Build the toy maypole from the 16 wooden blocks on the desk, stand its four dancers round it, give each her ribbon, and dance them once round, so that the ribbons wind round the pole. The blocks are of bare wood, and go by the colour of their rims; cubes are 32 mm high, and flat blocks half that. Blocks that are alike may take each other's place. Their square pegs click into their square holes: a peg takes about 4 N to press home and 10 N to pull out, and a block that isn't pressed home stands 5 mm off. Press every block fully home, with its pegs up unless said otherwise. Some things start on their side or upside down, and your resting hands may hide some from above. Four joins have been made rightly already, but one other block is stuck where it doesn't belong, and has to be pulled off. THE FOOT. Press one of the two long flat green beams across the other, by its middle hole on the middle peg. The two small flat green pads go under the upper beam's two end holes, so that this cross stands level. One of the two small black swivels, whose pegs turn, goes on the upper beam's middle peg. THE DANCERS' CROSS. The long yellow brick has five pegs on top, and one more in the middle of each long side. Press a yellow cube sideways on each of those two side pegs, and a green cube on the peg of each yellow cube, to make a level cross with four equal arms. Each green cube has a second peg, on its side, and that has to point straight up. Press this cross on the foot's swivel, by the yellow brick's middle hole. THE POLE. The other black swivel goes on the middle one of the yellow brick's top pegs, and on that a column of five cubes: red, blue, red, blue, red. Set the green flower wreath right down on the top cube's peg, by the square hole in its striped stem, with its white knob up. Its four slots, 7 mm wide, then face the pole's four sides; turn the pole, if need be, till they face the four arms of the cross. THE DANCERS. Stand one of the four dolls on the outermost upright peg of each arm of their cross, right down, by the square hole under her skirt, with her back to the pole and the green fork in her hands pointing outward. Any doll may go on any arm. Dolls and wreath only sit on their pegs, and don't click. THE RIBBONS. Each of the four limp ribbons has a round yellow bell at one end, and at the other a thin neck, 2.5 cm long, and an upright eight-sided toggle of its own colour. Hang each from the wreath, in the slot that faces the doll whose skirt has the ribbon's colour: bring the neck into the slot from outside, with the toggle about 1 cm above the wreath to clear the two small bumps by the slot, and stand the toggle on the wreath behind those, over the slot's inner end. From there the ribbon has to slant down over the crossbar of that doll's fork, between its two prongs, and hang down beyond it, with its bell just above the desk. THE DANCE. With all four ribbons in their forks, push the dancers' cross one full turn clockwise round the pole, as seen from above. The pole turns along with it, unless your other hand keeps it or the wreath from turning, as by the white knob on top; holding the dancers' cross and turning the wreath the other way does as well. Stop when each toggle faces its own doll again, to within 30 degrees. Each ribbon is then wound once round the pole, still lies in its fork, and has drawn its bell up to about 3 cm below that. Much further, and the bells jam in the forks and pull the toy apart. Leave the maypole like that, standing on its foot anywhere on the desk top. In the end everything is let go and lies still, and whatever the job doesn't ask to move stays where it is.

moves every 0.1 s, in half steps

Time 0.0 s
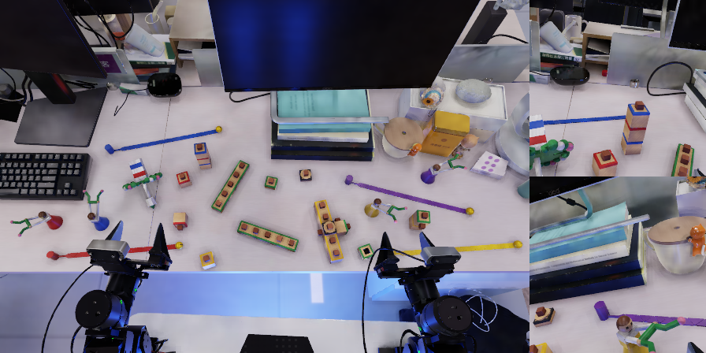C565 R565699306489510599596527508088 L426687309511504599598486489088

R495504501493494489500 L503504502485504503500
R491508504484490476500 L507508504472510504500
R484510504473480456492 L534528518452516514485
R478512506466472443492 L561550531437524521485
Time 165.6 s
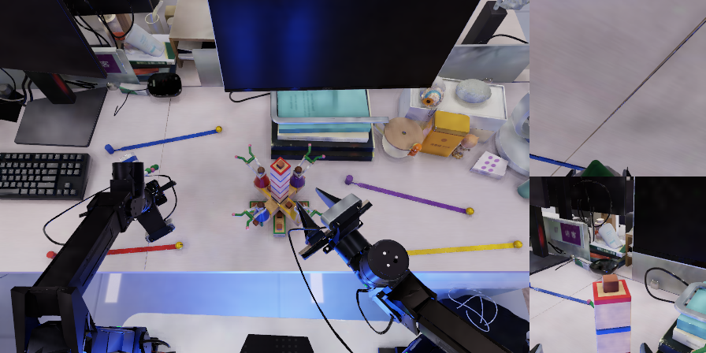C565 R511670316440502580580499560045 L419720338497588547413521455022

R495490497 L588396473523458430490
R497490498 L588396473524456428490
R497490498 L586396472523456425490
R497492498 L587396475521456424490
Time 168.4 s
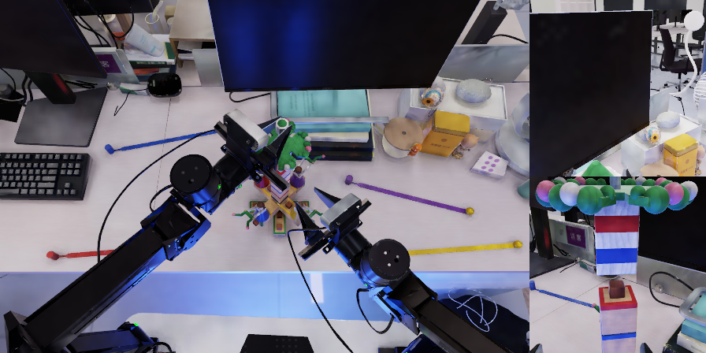C565 R510669316439501579579499561045 L501637337571492570570501429022

hold
hold
L500504500
L497510501
L497516501501498498490
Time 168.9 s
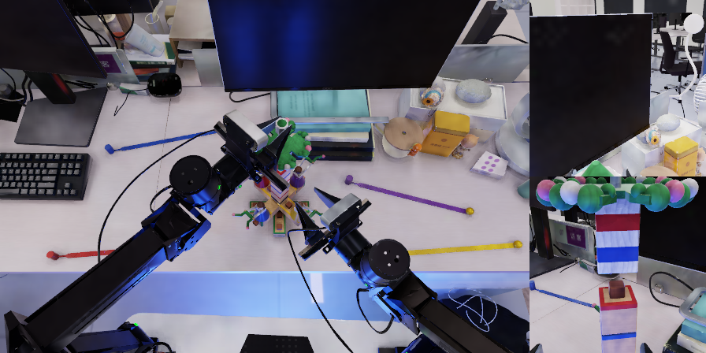C565 R510669316439501579579499561045 L501637337571491570570501429022

L500522500
L497516501499498497490
L497510501
L500506500
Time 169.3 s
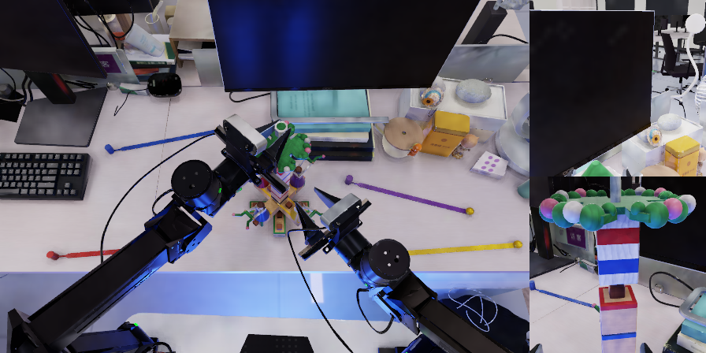C565 R510669316439501579579499561045 L501639337570490570571500429022

L500504500
L499506502
L499506502
L500506500
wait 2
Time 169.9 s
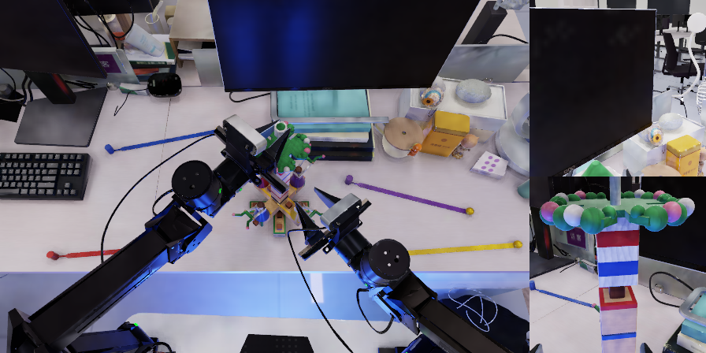C565 R510669316439501579579499561045 L501640337570490571571500430022

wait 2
L500504500
L499506497
L499508497
L500506500
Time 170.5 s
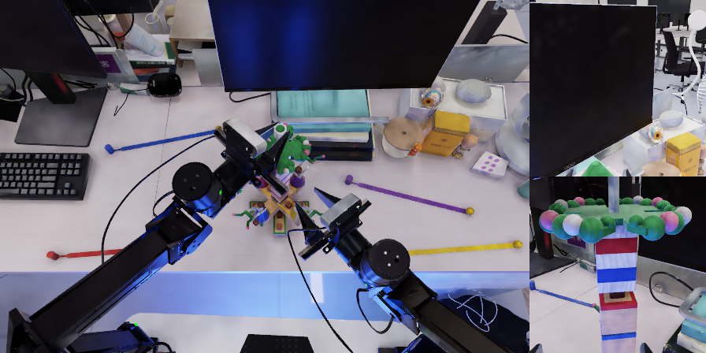C565 R510669316439501579579499561045 L501641337570490571571500430022

L500508500
L501512498
L502516501
L503520502498500503490
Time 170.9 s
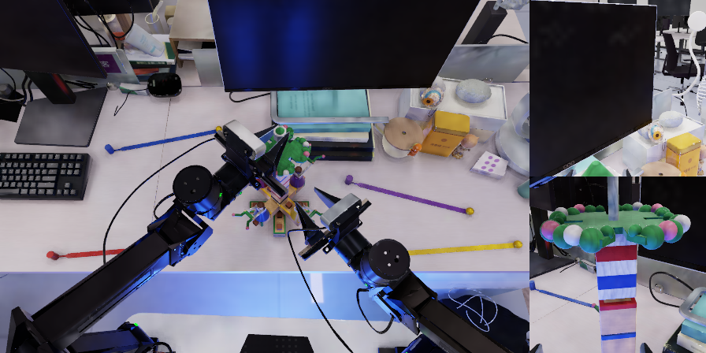C565 R510669316439501579579499561045 L501643337570489571571499430022

L503518502
L503516502
L503512502
L503508502
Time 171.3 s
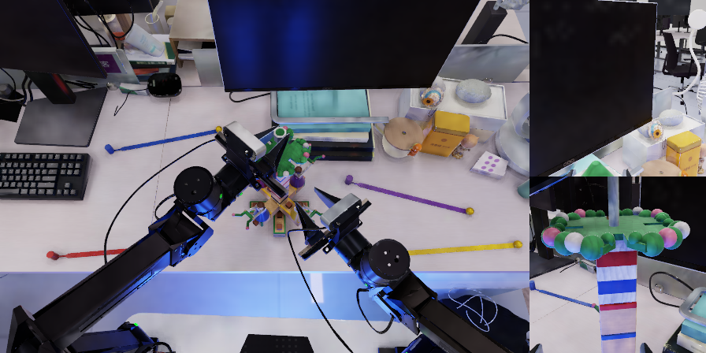C565 R510669316439501579579499561045 L501644337570490571571499430022

L503510502
L502508501
L502508501
L502508501
L502508501
L501508503
L502506501
L500506500
L499506502
L500506500
L502506501
L502506501
L500506500
L500506500
L500504500
L500504500
L500504500
L502504501
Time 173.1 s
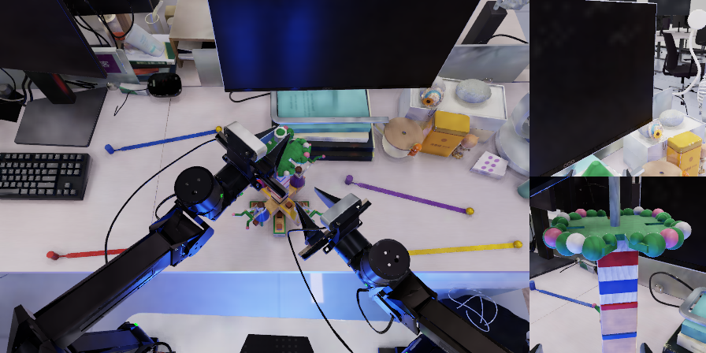C565 R510669316439501579579499561045 L501644337570489571571500430022

L502504501
L500504500
hold
hold
R519516511497502498500 L500498500500500500525
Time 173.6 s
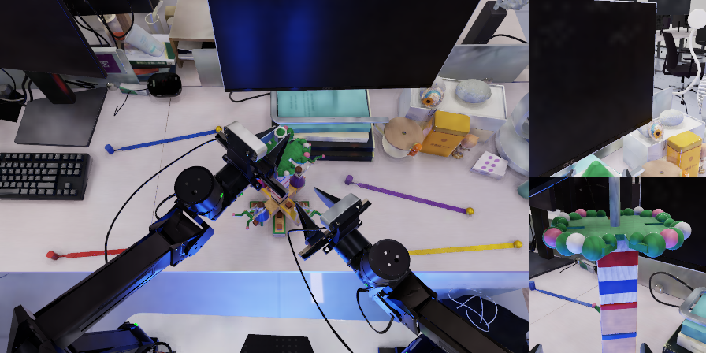C565 R511669316439501579579499561045 L501645337570491571571500430025

R539530525493504496500 L498492499500500500525
R567560544484508491500 L498484499504500498517
R583582556479508488500 L496462495510500492500
R583604556478508487500 L476460477511500490500
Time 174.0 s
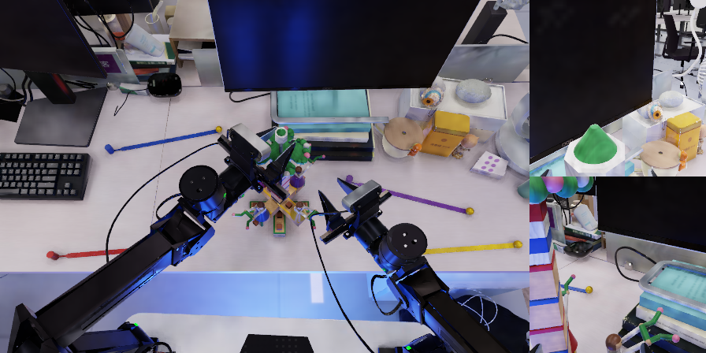C565 R525679326445510583584500555045 L501649337570497571571500430045

R576612549479506488500 L457464459511500490500
R568612542484504488500 L424482444508494498500
R563612539487504490500 L398502440505488508500
R558616536489504491500 L384524453499480521500
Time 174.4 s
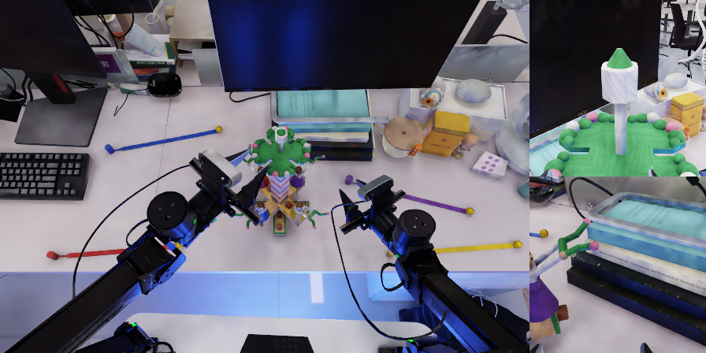C565 R540702335451525584586501550045 L486653327567502574574502433045

R555616537491504492500 L381536465497474528500
R553616536492504493500 L380546471495474532500
R554614534493504491500 L380550471493474531500
R537580524497502494500 L383550470493476524500
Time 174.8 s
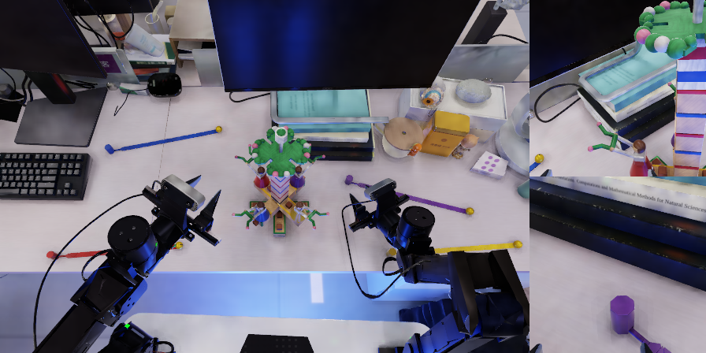C565 R551726342456534583589501546045 L462666320551523583583514445045

R521544515500500496500 L385550471492478518500
R506516506 L387548471493482512500
R501508498 L390546470493484508500
R498504496 L393546469494486503500
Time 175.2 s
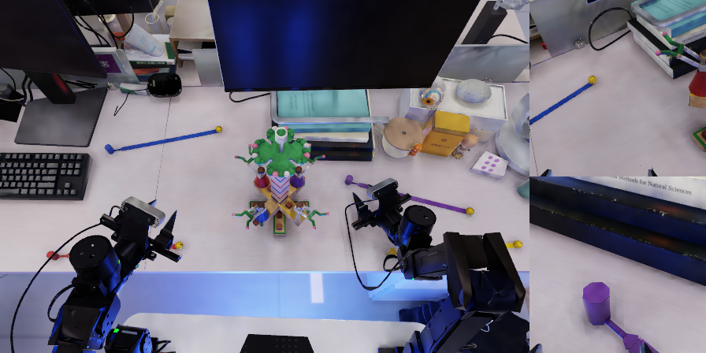C565 R553729344457534584589499546045 L437680314534536587590515458045

R498506496 L394546470495488501500
R499506495 L397546470496490502500
R499506495 L399546471497492505500
R499506495 L398546472496492507500
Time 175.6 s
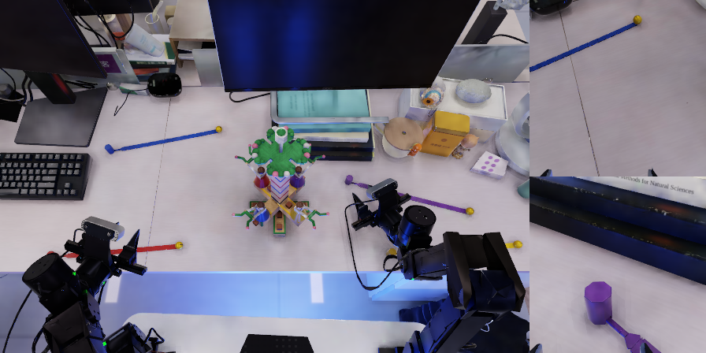C565 R553729344456534583588499547045 L415694307523546586595508471045

R499504497 L395550473497492510500
R499504497 L391550473498490511500
L387548475502490513500
L381548477506488513500
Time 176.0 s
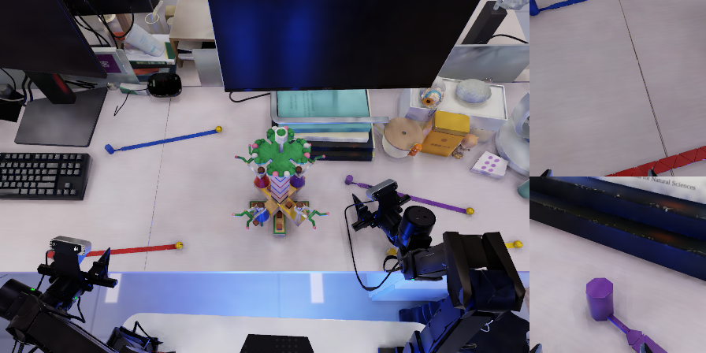C565 R553729344456534583588499547045 L394709301515553584598502482045

L376546478508484514500
L371546479513480513500
L368546480516478512500
L364546478518476508500
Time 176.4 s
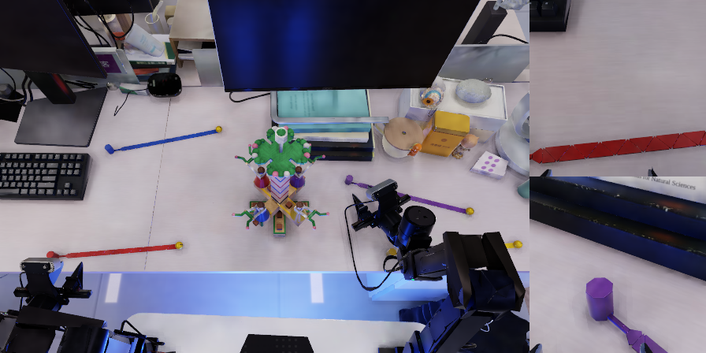C565 R553730344456534583588499547045 L372722295503550586600498498045

L363544477520474509500
L395526485517482510500
L428508492512490512500
L460490502510496511500
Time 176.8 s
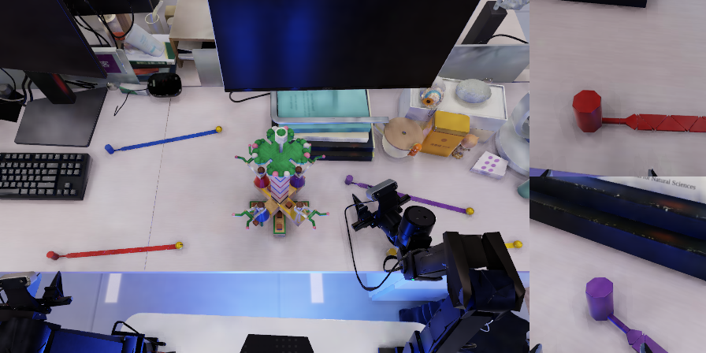C565 R553730344456534583588499547045 L357730291493546589599497510045

L477486503508498510500
L485482505507500511500
L486484504506502510500
L486484504506502510500
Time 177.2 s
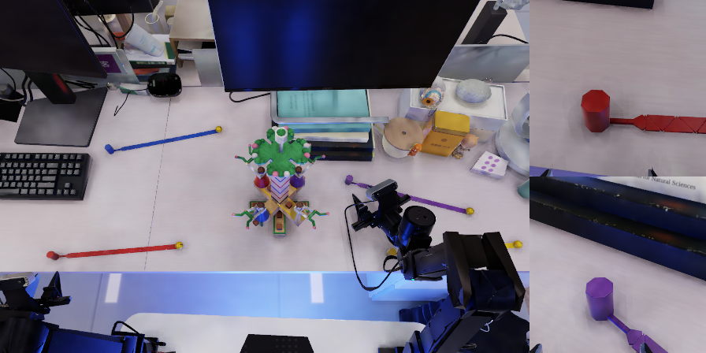C565 R553730344456534583588499547045 L356730291492545589599497511045

L486484504506502510500
L491488504505502508500
L495492501503500506500
L496494500
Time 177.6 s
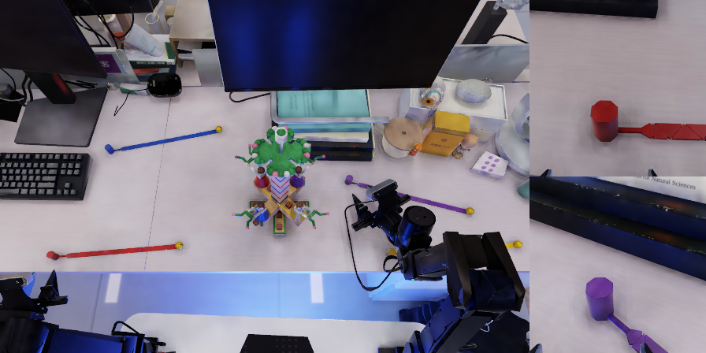C565 R553730344456534583588499547045 L355729292491543590599500510045

hold
hold
hold
R494506515 L498506515
R485510529500496500500 L498514531
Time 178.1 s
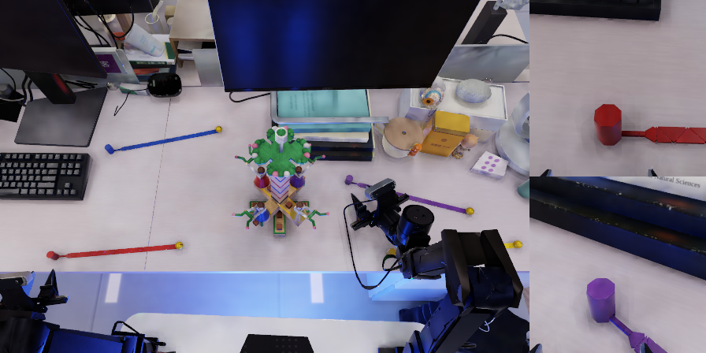C565 R552731345456534583588499548045 L355728293490542590599501510045

R475516550 L494526554
R469522565500496500500 L487538569
R475520550 L485530554497494501500
R488514532 L485518533497494501500
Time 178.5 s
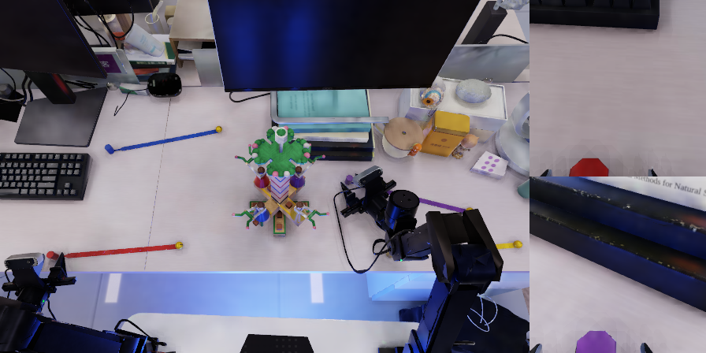C565 R546734355453534581586499551045 L354733304492542591600501509045

R496508514 L488510512
R501502505 L494508503
R503500502 L494506499
L494506499
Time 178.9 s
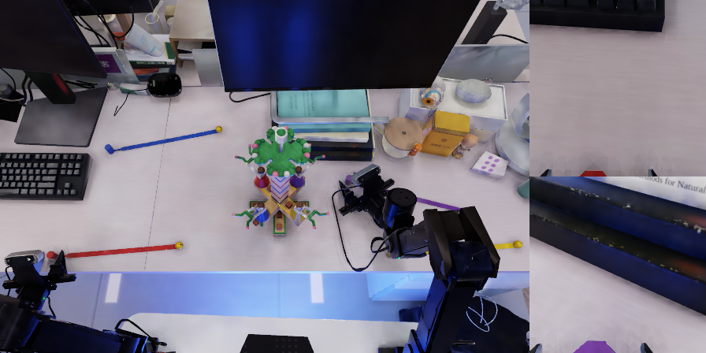C565 R546735356453534581586499551045 L354734306492542591600500509045

R503500502 L494506499
R503500502 L494506499
L496504500
hold
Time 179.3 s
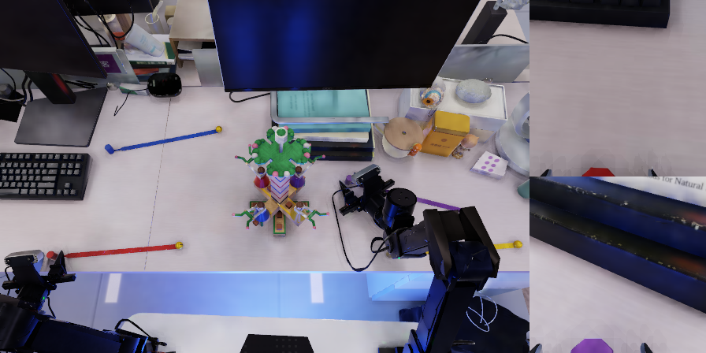C565 R546735356454535581587499550045 L353735305490543590599501510045

hold
hold
hold
R499498502500500500462 L500500500500500500462
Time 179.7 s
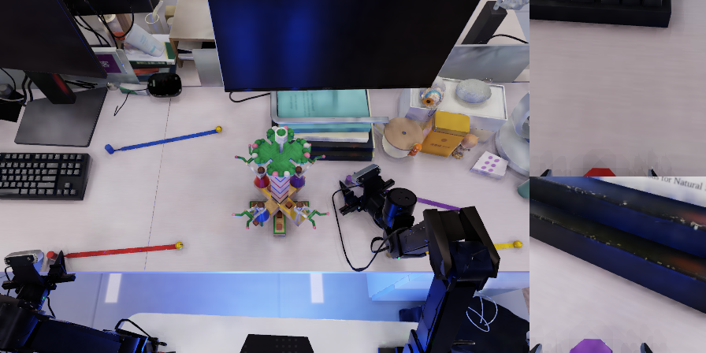C565 R546735356454535581587499550038 L353735305490543590599501510039

R500500500500500500462 L500500500500500500462
R500500500500500500476 L502500501500500500476
R500500500500500500490 L500500500500500500491
R501478503500500500490 L514486496500500500491
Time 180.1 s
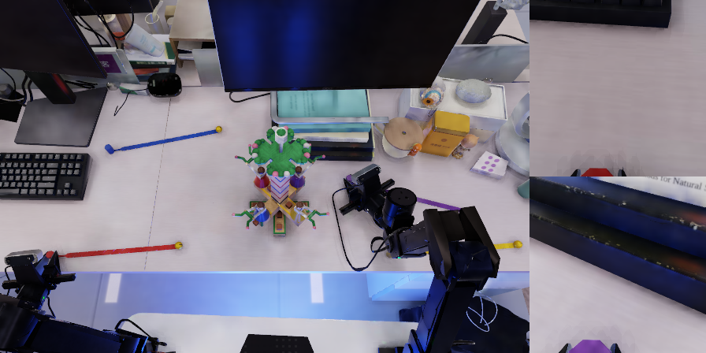C565 R546735356454535581587499550018 L353734305490543590599501510018

R501458503500500500490 L526472495500500500491
R501430505502496501490 L545450494501506498490
R501418505500494500490 L557440494501512498490
R500402504498488499490 L576426494501518498490
